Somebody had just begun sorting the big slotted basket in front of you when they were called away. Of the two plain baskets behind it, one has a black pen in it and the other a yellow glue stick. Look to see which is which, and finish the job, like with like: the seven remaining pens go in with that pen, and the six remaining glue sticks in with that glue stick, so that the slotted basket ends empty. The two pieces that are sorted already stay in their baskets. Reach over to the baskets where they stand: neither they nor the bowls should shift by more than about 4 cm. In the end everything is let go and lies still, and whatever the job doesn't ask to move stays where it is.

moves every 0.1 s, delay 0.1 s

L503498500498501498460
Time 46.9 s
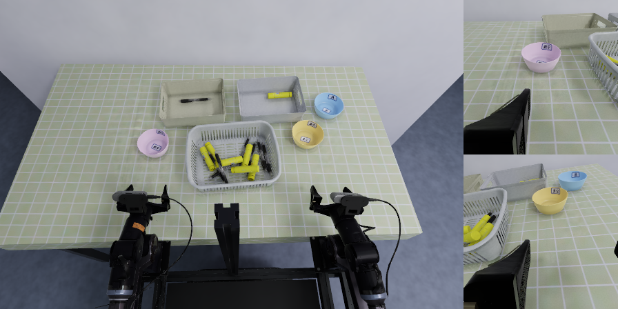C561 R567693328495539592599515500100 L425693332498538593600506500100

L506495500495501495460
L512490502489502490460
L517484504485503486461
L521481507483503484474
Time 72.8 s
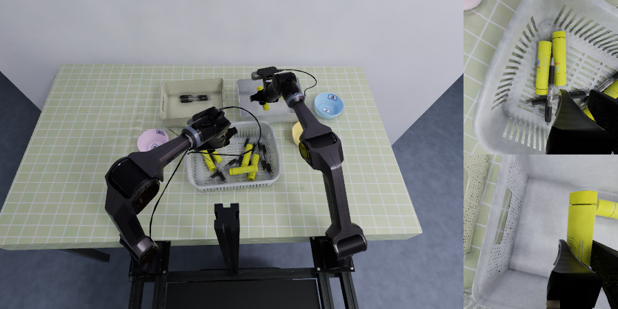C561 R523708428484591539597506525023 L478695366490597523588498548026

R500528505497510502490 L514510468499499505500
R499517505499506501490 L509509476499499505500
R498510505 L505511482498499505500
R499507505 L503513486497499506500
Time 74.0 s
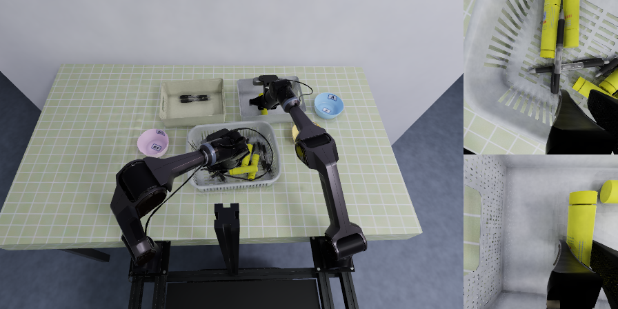C561 R524718429487592536599509512023 L485703352483597519587505549026

L498511498499501504500
L498509498499501503500
L498507499499501503500
L498506499500501503500
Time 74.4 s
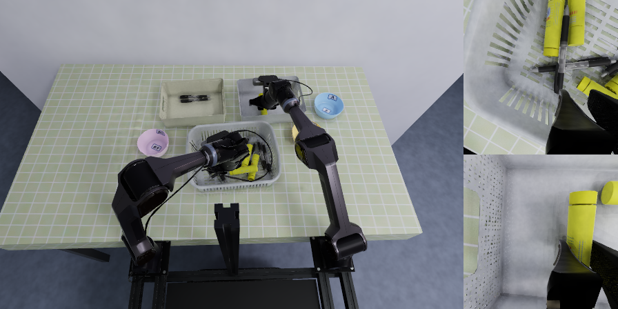C561 R524718430487592537599509512023 L485704351482597518587507549026

L499505499500501503500
L499505499
L499505500
L499504500
L499502500
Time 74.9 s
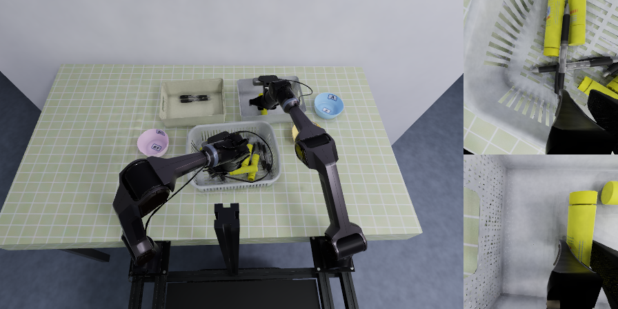C561 R524718430487592537599509512023 L485705351481597518587508549026

hold
hold
hold
hold
R500500500500500500514 L499506500497499501500
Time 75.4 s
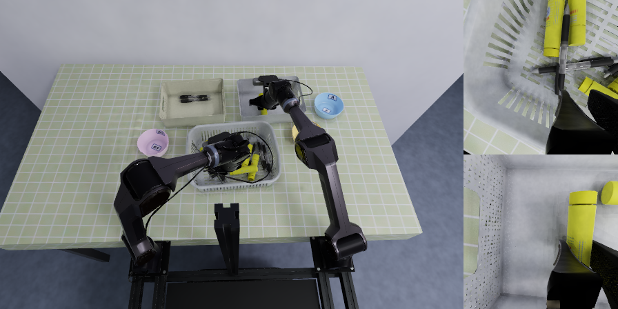C561 R524718430487592537599509512023 L485706351480596518587509549026

R500500500500500500513 L497511500493499501500
R500500500500500500509 L495520500488498501500
L495525500485497500500
R500494499 L495526500486497501500
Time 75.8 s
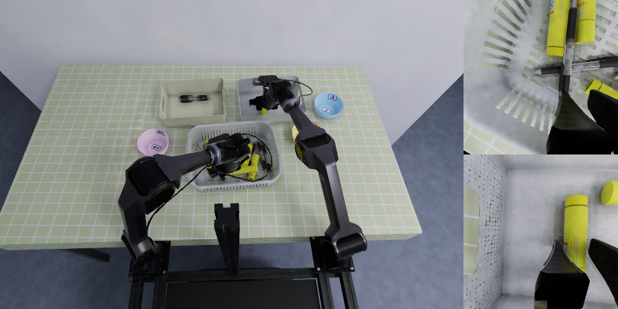C561 R524718430487592537599509512035 L484711351478597511586514548026

R500489498 L495523499489497501500
R503477496501495498500 L496518499493498501500
R505466493501490495500 L497513499497499500500
R508459490502486493500 L499509500
